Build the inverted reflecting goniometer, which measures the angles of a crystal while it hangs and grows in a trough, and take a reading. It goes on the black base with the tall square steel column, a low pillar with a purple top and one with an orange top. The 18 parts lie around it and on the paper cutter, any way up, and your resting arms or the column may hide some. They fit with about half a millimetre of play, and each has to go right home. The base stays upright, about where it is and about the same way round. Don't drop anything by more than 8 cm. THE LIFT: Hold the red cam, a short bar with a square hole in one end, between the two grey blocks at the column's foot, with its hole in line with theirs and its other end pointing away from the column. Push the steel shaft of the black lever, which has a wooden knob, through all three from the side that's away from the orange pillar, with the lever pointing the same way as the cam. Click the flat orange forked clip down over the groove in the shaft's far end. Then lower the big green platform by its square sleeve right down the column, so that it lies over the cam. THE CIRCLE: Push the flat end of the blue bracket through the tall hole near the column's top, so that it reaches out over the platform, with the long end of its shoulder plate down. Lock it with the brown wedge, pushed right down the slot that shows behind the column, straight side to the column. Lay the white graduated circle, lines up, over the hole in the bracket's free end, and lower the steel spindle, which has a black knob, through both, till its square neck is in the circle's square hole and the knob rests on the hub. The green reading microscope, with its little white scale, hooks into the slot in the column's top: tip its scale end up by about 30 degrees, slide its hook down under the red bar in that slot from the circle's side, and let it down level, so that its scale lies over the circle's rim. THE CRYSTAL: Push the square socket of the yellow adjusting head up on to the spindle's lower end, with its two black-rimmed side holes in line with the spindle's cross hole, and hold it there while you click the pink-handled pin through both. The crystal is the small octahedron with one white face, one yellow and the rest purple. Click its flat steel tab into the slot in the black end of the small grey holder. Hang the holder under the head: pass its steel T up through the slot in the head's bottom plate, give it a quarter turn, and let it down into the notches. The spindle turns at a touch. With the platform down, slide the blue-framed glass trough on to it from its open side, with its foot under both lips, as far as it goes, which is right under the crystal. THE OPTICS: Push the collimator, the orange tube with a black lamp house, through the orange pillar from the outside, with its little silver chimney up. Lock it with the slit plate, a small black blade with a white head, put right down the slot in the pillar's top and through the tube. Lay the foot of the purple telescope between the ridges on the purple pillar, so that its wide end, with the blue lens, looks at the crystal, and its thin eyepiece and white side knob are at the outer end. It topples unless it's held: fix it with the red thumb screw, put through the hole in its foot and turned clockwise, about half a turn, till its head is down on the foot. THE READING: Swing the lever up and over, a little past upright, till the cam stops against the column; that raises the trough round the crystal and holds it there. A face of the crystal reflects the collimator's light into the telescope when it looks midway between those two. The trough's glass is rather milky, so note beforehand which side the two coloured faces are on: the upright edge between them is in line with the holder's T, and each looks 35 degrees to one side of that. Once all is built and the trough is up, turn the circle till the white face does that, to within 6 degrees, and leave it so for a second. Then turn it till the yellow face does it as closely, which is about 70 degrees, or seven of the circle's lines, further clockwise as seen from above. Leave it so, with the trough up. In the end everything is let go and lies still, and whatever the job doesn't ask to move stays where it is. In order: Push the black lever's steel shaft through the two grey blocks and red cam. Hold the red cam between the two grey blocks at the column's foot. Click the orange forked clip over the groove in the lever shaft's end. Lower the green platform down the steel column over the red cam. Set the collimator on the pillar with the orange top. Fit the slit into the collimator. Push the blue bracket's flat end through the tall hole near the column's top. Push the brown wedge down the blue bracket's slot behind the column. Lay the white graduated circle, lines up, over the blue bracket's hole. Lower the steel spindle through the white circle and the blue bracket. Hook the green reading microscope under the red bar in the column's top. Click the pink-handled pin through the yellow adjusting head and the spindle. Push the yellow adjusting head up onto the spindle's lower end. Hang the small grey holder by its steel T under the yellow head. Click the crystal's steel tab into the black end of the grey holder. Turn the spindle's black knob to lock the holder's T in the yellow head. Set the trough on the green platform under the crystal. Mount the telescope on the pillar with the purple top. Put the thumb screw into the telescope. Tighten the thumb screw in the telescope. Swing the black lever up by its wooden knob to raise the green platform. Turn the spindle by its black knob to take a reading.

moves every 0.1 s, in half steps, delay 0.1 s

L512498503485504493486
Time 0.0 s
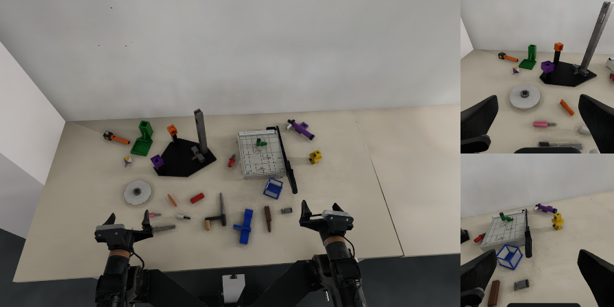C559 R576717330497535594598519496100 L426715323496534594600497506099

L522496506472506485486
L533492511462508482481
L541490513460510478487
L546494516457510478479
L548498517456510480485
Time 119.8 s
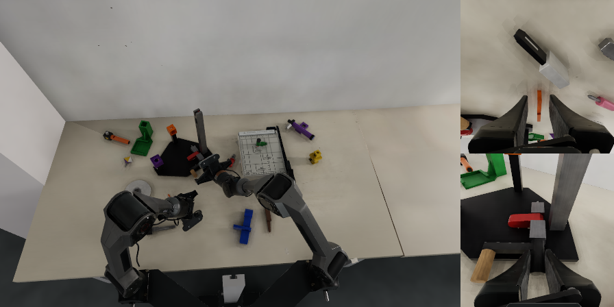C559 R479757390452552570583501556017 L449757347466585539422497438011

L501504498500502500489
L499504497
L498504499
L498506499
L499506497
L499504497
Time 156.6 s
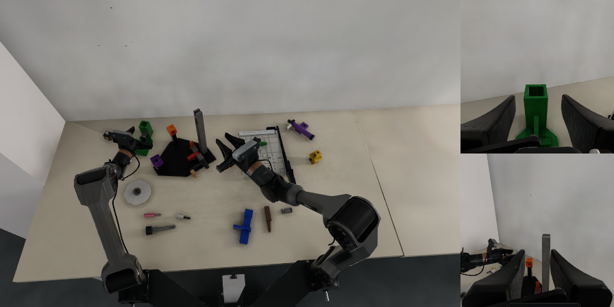C559 R497685374433496575574505567029 L410739424523519595597501476055

L495502497
L495502497
L495502497
L497502498
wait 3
L502512515501502498500
L504522528
L505524534
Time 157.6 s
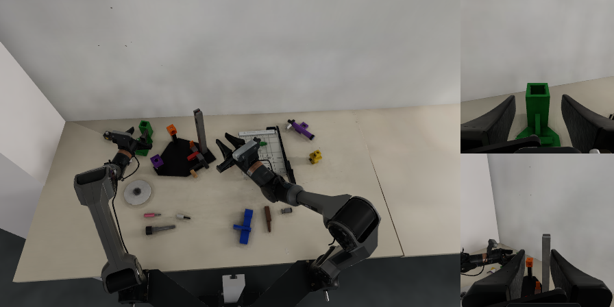C559 R497685374433496574574505567029 L409741425523518596597500476055

L506518529
L509510527
L510508525
L512506523
L510506522
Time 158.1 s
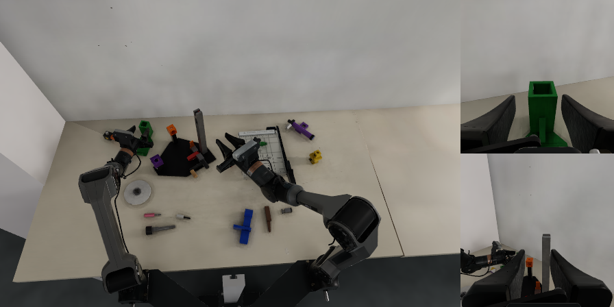C559 R497685374433496574574505567029 L409743430523518596597501476055

L510506522
L510504522
L510504518
L509502512
L506502509
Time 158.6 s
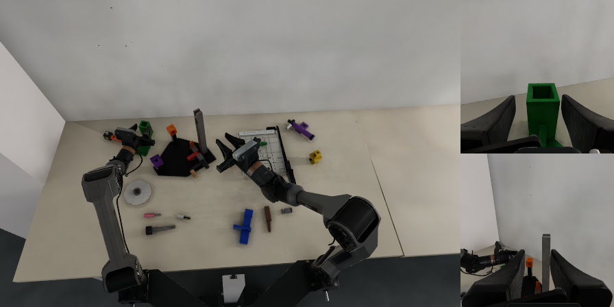C559 R497685374433496574574505567029 L410745433524518596597501476055

L505500508
L505500508
L506498506
L506498506
L506498506
L506498506
L506500506
L506500506
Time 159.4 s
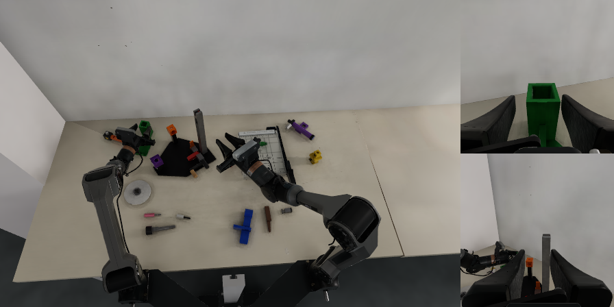C559 R497685374433496574574505567029 L410745433524518596597501476055

L504498505
L505498503
L505500503
L502500504
L502498504
L503500502
L503500502
L505500503
L502500504
L502498504
L505500503501502498500
L506498506
L506498506
L507496504
L507496504
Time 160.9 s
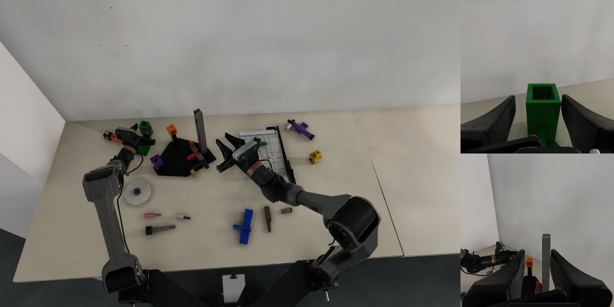C559 R497685374433496574574505567029 L410745434524518596597500476055

L507496504
L506496501
L506498501
L504498500
L504498500
L504498500
L504498500
L504498500
L504498500
L504498500
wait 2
L502498501500500500460
L502498501500500500460
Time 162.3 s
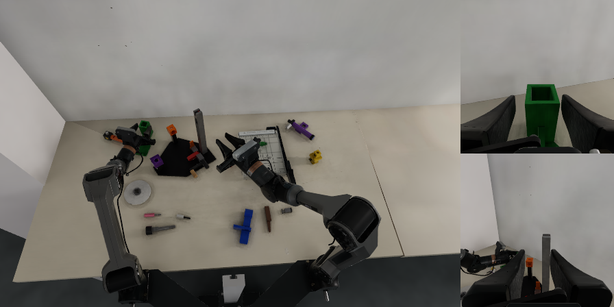C559 R497685374433496574574505567029 L411745434524518595597500476048

L502500501500500500460
L499500502499500502465
L499500502500500500465
L499500502500498500465
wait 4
L500476500
L500452500
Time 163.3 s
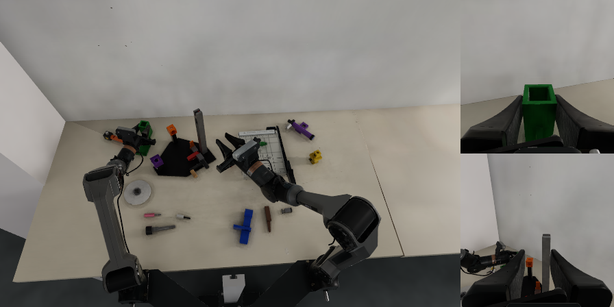C559 R497685374433496574574505567029 L411745434524518595597500476036

L513414494502508497490
L526376492509516494490
L543344487515528490490
L550328479517534487490
L557332464513538487490
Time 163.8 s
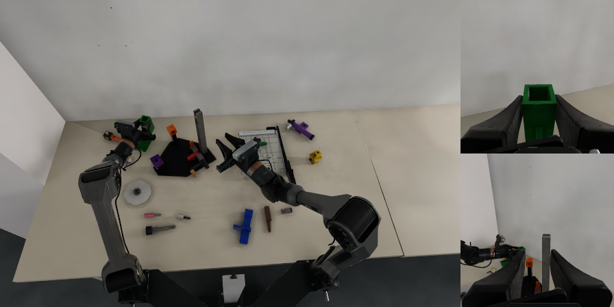C559 R497685374433496574574505567029 L418729432535517592594495465036

L560340452508540486490
L563354438502542489490
L565362427498542492490
L575374424495542497490
L583384422495540501490
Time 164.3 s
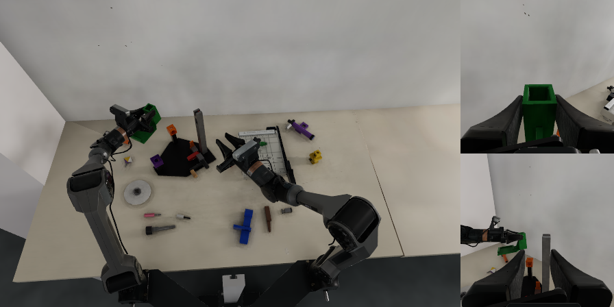C559 R497685374433496574574505567029 L431703421560515578580487441036

L593394428499536506490
L603398434502534508490
L603412446506528509490
L593424456508524507490
L578430463510518506490
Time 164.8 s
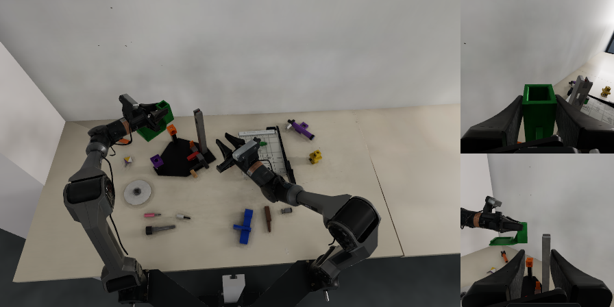C559 R497685374433496574574505567029 L450688410575520563565490425036

L567436466513516506490
L559438468514514504490
L550444472512510503490
L541450476512508503490
L530456481511506502490
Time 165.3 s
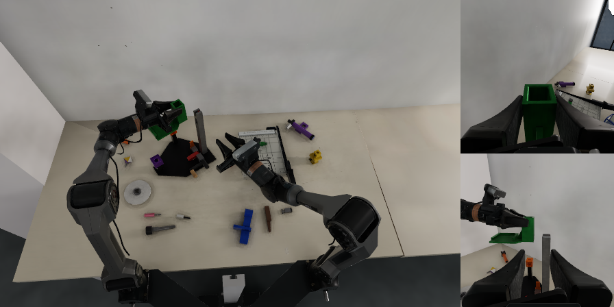C559 R497685374433496574574505567029 L463682404581519556558495418036

L521472485509504501490
L512484488506502501490
L508490491506502501490
L507490492507502500490
L507490492509502501490
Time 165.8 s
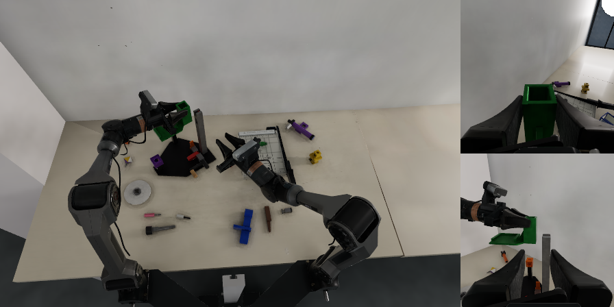C559 R497685374433496574574505567029 L466682403582520554555496417036

L510492492507500500490
L509490494507500497490
L505484496507500497490
L500478500507498497490
L498476499507498497490
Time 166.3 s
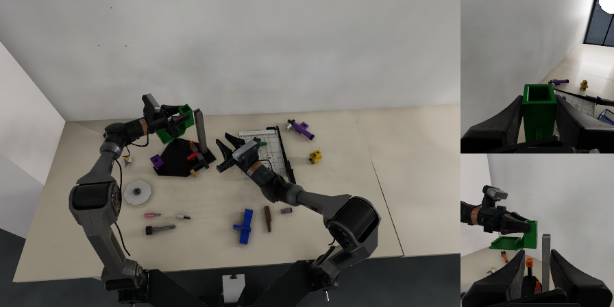C559 R497685374433496574574505567029 L467685401583520553554498416036

L498476499507498497490
L498476499
L498476499
L498476499
L498476499
L498476499
L498476499
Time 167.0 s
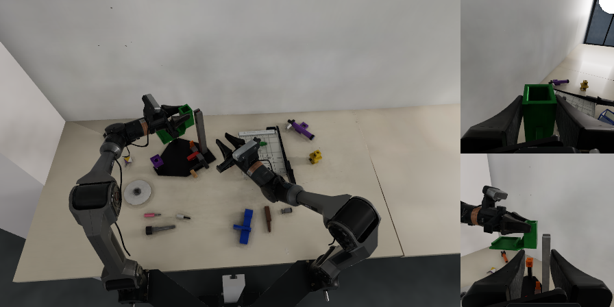C559 R497685374433496574574505567029 L467685401583520553554498416036

L498478499
L498482499
L498488499
L499494502
hold
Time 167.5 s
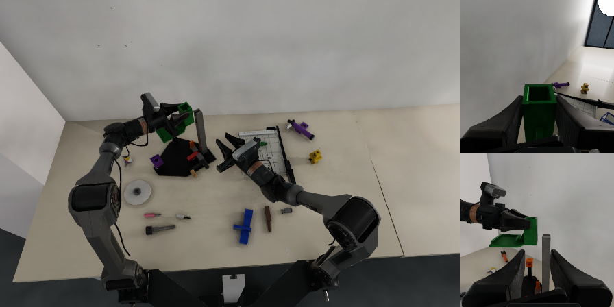C559 R497685374433496574574505567029 L467682401582518554555499416036

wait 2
L504472505
L509448505501502503490
L527440514
L541444520501502505490
L540472522
